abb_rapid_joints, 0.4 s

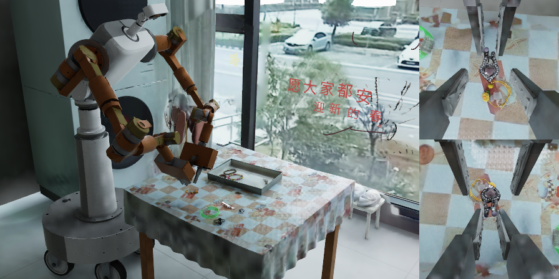R joints 2 45 5 -113 37 48 21, 325 -146 77, 16 52 -84, 96 -28 1, 12. L joints 0 90 -27 -75 -53 68 30, 337 -108 78, -14 -51 -85, -96 28 0, 43. Camera 999 -1677 881, -32 88 -34, 94 34 0
T_ROB_R: MoveAbsJ [1.7,45.1,5.3,-113.3,37.4,47.7,21.2], vmax, fine, tool0;
T_ROB_R: g_MoveTo 12.2;
T_ROB_L: MoveAbsJ [-0.4,90.3,-26.7,-75.5,-53.2,68.5,29.7], vmax, fine, tool0;
T_ROB_L: g_MoveTo 43.0;

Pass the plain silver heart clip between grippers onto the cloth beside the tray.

T_ROB_R: g_MoveTo 8.6;
T_ROB_L: MoveAbsJ [-0.5,90.7,-26.4,-74.6,-53.2,68.1,30.0], vmax, fine, tool0;
T_ROB_L: g_MoveTo 42.5;
